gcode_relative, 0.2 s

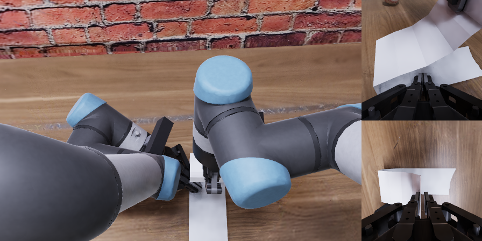R 492 -46 133, 8 -1 -100, -99 14 -8, 8. L 548 -21 22, -31 -73 -61, -92 39 0, 1. Camera 93 60 799, 63 -8 -77, -12 -99 0

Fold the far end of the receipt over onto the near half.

T1 G91 G1 X-4.4 Y0.4 Z-6.1 A0.0 B0.0 C0.0 S0.0
T2 G91 G1 X0.0 Y0.0 Z0.0 A0.0 B0.0 C0.0 S0.3
